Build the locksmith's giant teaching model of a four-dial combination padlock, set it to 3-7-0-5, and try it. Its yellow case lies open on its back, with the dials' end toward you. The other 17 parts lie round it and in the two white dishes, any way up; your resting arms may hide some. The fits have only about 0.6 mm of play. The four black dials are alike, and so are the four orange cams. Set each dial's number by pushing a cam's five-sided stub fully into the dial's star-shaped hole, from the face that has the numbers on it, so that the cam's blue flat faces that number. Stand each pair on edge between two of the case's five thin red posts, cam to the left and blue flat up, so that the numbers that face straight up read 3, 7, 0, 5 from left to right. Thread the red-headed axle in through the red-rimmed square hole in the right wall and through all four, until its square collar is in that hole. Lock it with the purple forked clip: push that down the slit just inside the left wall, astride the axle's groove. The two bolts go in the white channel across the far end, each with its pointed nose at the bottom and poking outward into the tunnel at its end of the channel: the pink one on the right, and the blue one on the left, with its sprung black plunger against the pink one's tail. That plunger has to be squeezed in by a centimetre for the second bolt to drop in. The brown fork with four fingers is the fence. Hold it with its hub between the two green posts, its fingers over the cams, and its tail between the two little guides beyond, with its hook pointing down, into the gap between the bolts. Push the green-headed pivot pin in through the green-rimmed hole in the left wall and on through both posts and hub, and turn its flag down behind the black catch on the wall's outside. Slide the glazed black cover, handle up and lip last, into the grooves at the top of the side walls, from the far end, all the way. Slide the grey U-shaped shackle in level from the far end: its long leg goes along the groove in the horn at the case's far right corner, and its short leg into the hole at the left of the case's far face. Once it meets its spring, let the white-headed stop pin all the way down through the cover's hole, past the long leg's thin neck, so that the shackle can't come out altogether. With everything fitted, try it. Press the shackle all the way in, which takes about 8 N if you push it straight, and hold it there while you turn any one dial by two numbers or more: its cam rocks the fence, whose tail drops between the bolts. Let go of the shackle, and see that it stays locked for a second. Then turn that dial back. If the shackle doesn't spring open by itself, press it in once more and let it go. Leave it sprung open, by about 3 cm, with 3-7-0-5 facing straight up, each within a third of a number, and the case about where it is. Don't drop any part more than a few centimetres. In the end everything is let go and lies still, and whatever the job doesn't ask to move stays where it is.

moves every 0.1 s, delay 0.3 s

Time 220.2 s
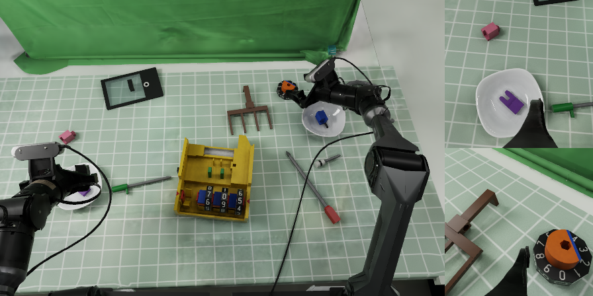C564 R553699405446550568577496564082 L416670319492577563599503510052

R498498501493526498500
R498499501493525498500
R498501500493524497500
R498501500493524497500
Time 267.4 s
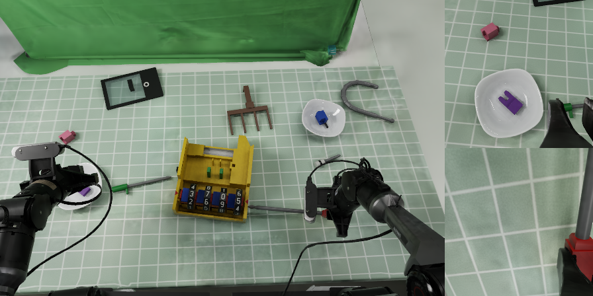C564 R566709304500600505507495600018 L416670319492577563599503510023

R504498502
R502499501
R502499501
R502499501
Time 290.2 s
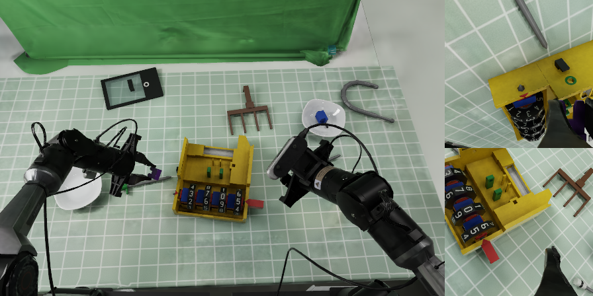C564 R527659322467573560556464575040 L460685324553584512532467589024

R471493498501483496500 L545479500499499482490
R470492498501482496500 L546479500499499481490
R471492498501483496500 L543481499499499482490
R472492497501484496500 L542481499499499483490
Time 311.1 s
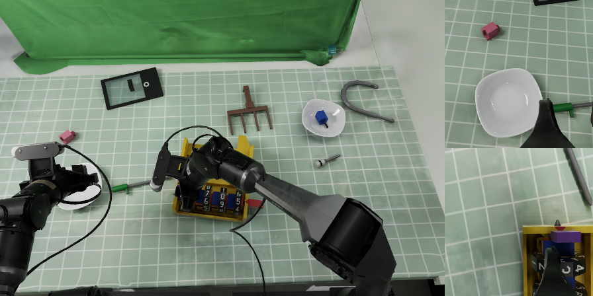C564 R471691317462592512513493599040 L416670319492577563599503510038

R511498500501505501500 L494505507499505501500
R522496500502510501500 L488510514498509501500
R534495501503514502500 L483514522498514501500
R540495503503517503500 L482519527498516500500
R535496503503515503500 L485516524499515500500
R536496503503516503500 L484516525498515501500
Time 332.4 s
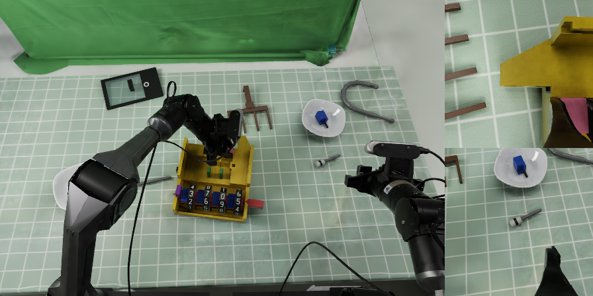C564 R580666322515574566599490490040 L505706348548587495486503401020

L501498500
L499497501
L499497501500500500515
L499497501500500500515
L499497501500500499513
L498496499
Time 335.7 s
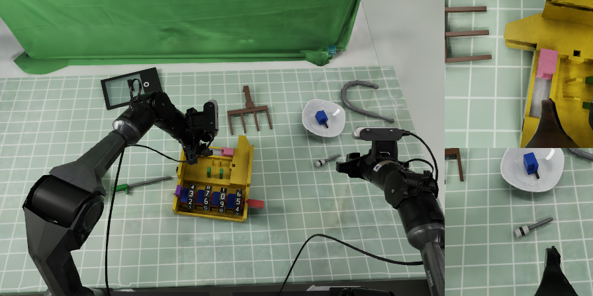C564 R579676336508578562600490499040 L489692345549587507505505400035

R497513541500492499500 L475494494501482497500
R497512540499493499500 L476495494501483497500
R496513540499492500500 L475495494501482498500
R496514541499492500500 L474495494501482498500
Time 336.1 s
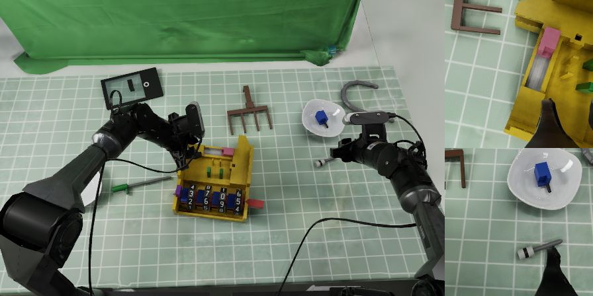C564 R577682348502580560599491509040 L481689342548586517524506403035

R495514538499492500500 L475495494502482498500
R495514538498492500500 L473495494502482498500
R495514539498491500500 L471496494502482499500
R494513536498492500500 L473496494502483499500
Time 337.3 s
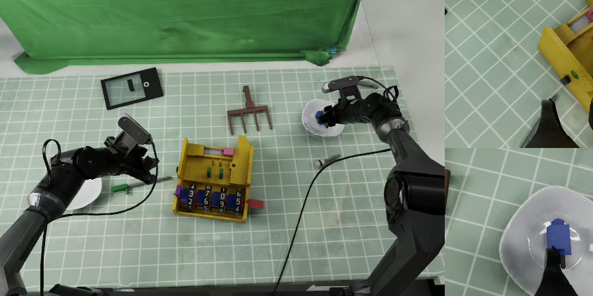C564 R575698378491584554595492529040 L453680333534582547575507434035

R497496501 L460492488502476499500
R498497501 L460492488502476499500
R499498500 L459493487502475498500
L462495486501477498500
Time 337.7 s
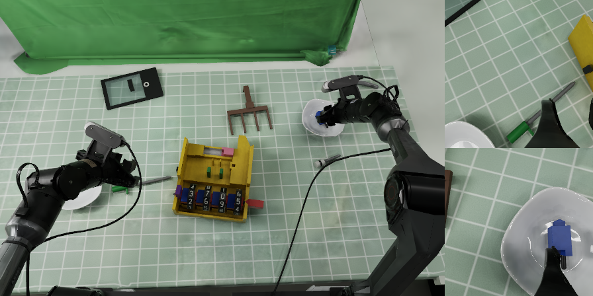C564 R574698378490584554595492530040 L439676328520580557592506460035

L473498490500483499500
L477499491500486499500
L479499492500488499500
L480499492500488499500
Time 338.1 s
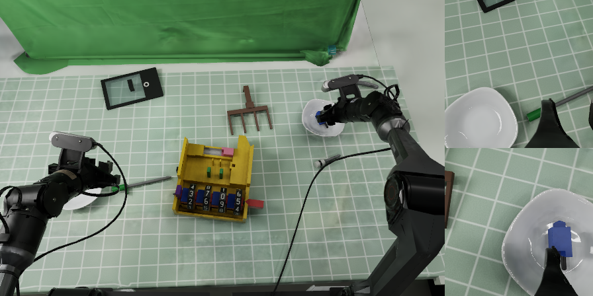C564 R574697379490584554595493530040 L428673324507578562598505482035

L483500493500490499500
L488501495500493500500
L490502496500494500500
L490502497499495500500
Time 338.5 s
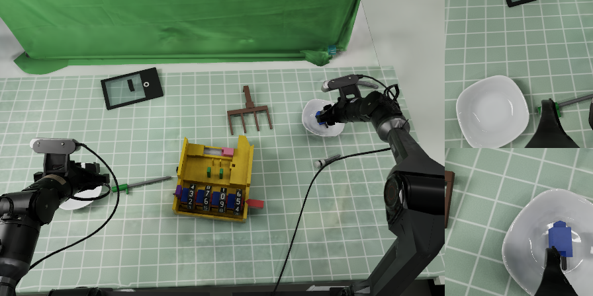C564 R574697379490584554595493530040 L422671322500578563600503496035

L490502496499495500500
L490501496500495500500
L490499497501495500500
L491500498500495500500
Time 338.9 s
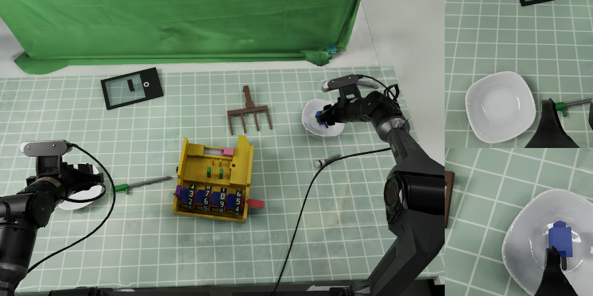C564 R574697379490584554595493530040 L419670320496578562600503504035

L494501499500497501500
L497502499
L498501500
L498501501
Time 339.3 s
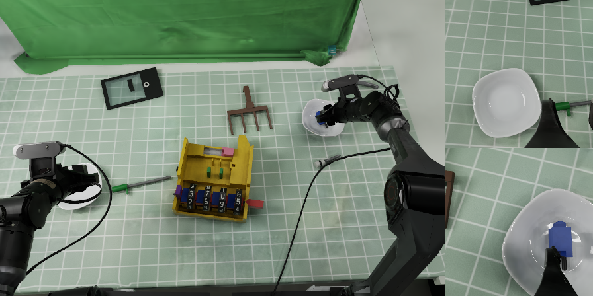C564 R574697379490584554595493530040 L416670319493578562600502509035

L499502501
hold
hold
hold
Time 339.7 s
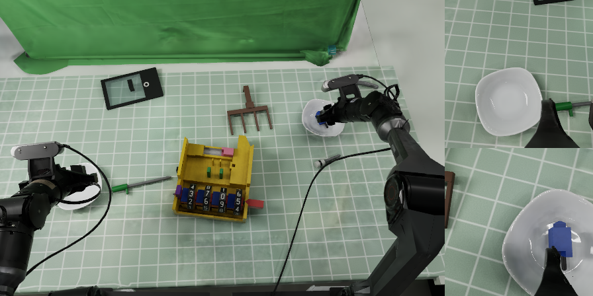C564 R574697379490584554595492530040 L416670319492578562599503510035

hold
hold
hold
hold
hold
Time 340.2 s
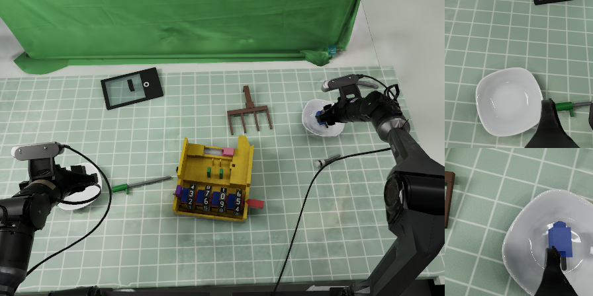C564 R574697379490584554595492530040 L416670319492577563599503510035

R499506503
R498512507
R498518510
R499521512
R499519513
R500512511
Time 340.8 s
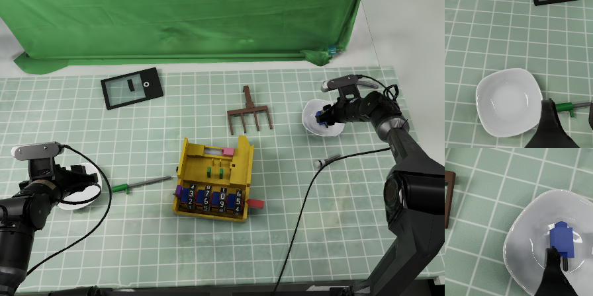C564 R574698379489584554595493530040 L416670319492577563599503510035

R501509510
R502508509
R501509510
R501510510
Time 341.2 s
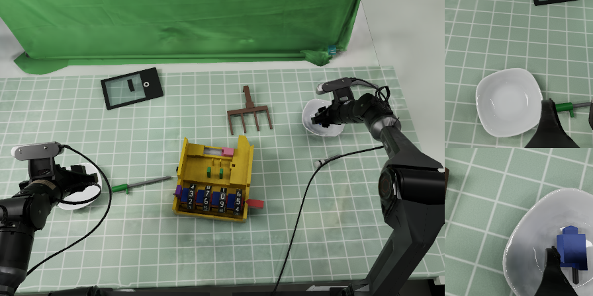C564 R572704381489584553595493531040 L416670319492577563599503510035

R501508508
R501508508
R501508508
R501507508
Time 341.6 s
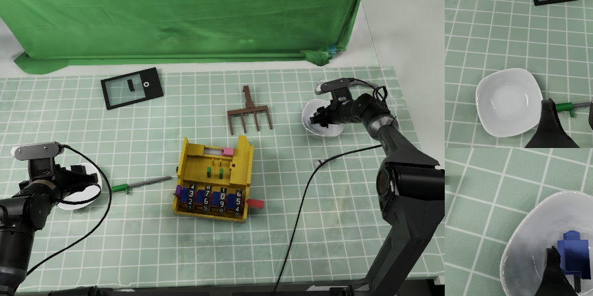C564 R572706382489584553595493531040 L416670319492577563599503510035

R501505506
R502503506
R502502505
R502502505
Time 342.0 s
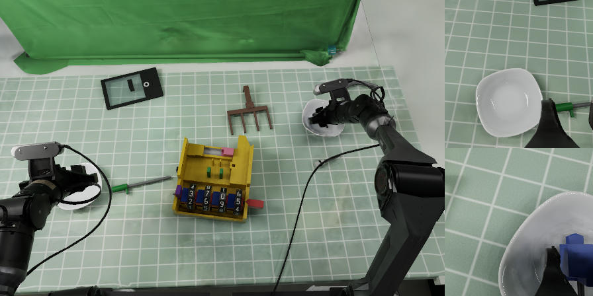C564 R572708383489584553595493531040 L416670319492577563599503510035

R502503505
R502502504500501500461
R501501502500501500460
R501500501500501500475
R501501500500500500481
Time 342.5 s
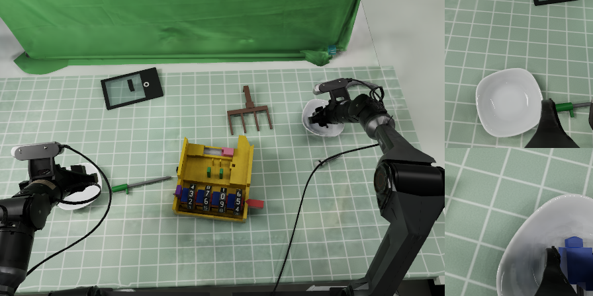C564 R572708384489584554595493530033 L416670319492577563599503510035

R501501500500500500481
R501500500500500500481
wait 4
R499492499
R498483498
R490470495499496500490
R481457492500493500490
R466452487500487499490
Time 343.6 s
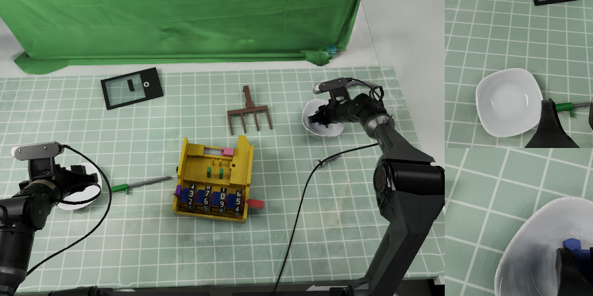C564 R572708384489584554595493529020 L416670319492577563599503510035

R454454482500483499490
R452463480500482499490
R455471480500483499490
R458476482500483499490
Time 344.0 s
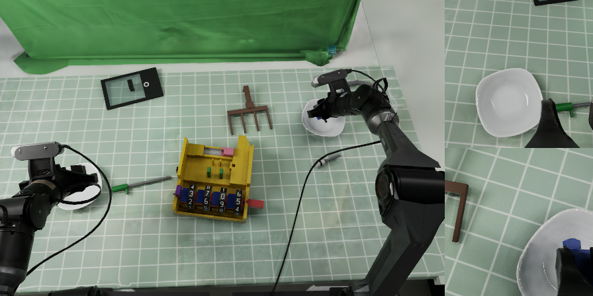C564 R564695382484584552592494538020 L416670319492577563599503510035

R459479482501483499490
R458480482501483499490
R457481482501483500490
R456483482501483500490
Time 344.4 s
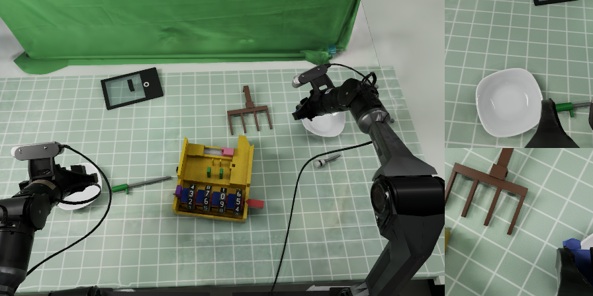C564 R551689377476584548585494553020 L416670319492577563599503510035

R455485481501483500490
R455486481501483500490
R455489481501483500490
R455492481500483500490
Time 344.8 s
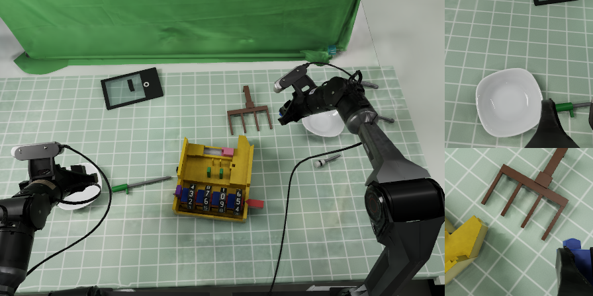C564 R535685371468584543573493568020 L416670319492577563599503510035

R456494481500483500490
R456499481500483500490
R456505481499483500490
R457508481499483500490
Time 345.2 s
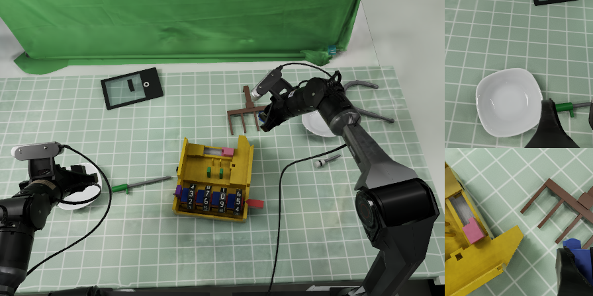C564 R522683367461584538561492579020 L416670319492577563599503510035

R457510481499484500490
R457511481499484500490
R458513481499484500490
R460515482500484500490
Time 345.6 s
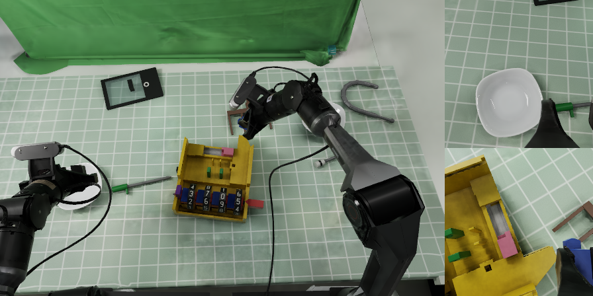C564 R507685361455584530545492589020 L416670319492577563599503510035

R464516484500486500490
R470514486500488500490
R475511489500490500490
R483506493500493501490
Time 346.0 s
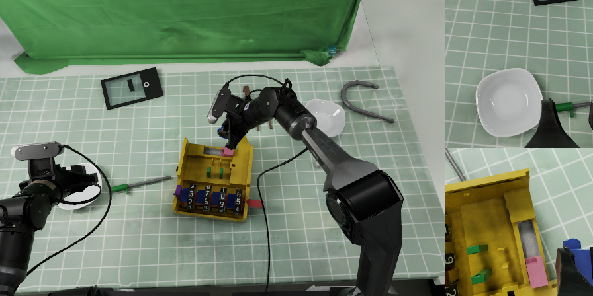C564 R494690355451584522530492595020 L416670319492577563599503510035

R486505494500494501490
R488505494500495501490
R488506494500495500490
R489505494500496500490
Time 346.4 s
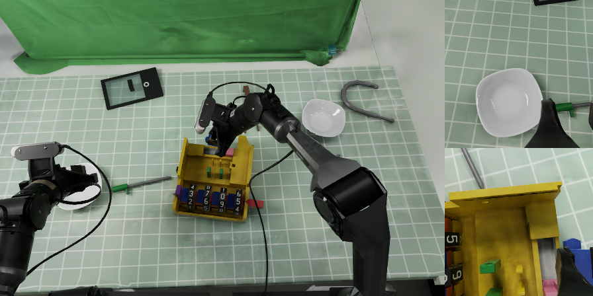C564 R488694353449584518522493597020 L416670319492577563599503510035

R490504495501496500490
R490504495501496501490
R490504496501496501490
R492503496500497501490
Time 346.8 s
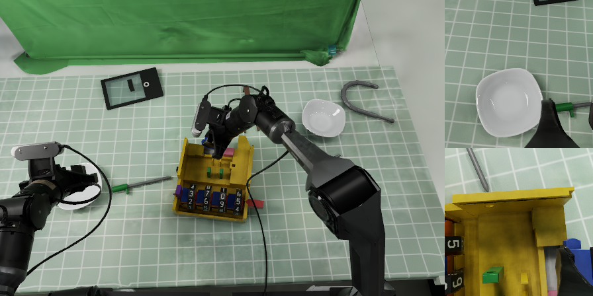C564 R485696352448584516519493598020 L416670319492577563599503510035

R494501497
R495499498
R496498498
R497498497
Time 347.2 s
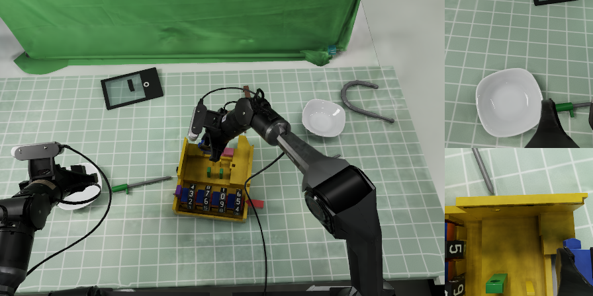C564 R483698351448584515516493598020 L416670319492577563599503510035

R497498497
R497498497
R498499497
R499499498
hold
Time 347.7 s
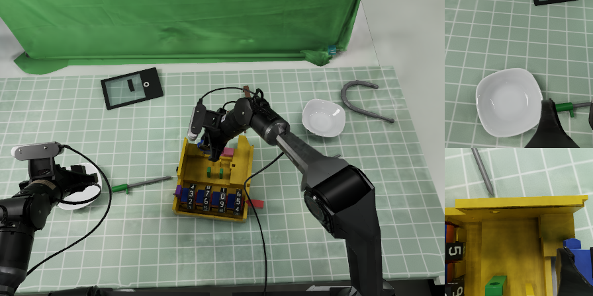C564 R483698351447584515516493598020 L416670319492577563599503510035

hold
hold
hold
hold
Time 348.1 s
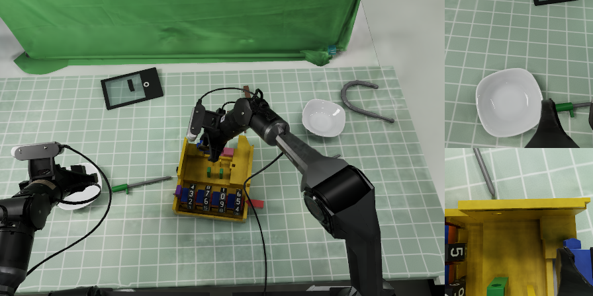C564 R482698350447584514515493599020 L416670319492577563599503510035

hold
R502501500
R502502500501499501490
R503503500
R504504501501499502490
R504502503
R504499504
R504498504
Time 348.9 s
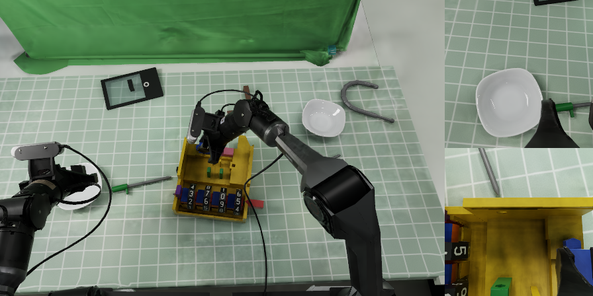C564 R482699349446583513513493599020 L416670319492577563599503510035

R503498504
R503498504
R503498504
R502498503
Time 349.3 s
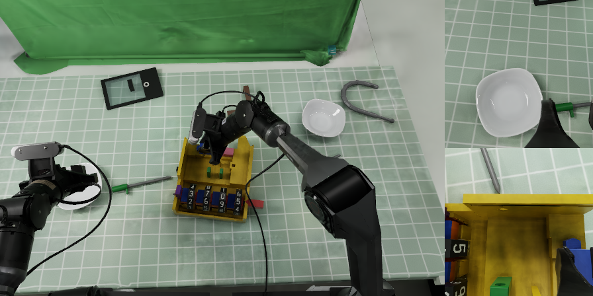C564 R482699349445583513512493599021 L416670319492577563599503510035

R502499502
hold
hold
hold
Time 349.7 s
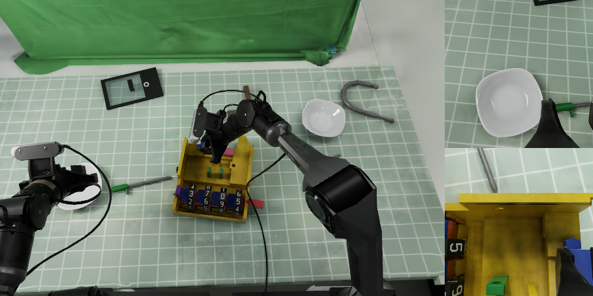C564 R483699350445582514513492599021 L416670319492577563599503510035

hold
R502500499
R505500499
R508500499
R509500499
R509500499
R509501499
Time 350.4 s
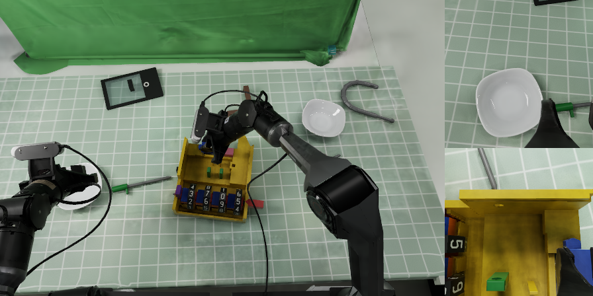C564 R484699350445582514514492599021 L416670319492577563599503510035

R508501499
R505501500
R502501500
hold
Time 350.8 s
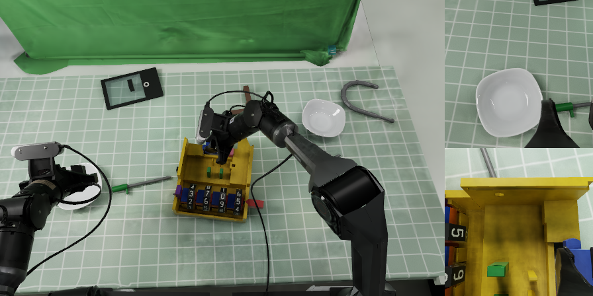C564 R487699349445582514514492599021 L416670319492577563599503510035

hold
R501500500502500499490
R500500499503500499490
R500500499504500499490
R499500499505499499490
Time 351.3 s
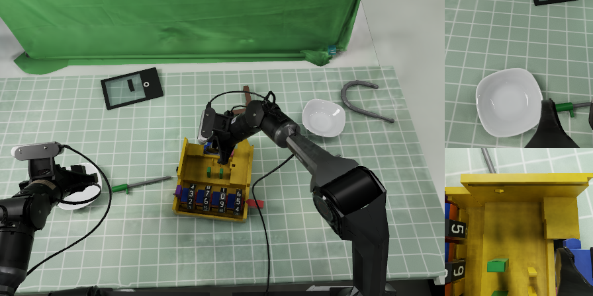C564 R487699349445582515514492599021 L416670319492577563599503510035

R499500498505499499490
R499500498505499499490
R499500498505499499490
R498500499505499499490
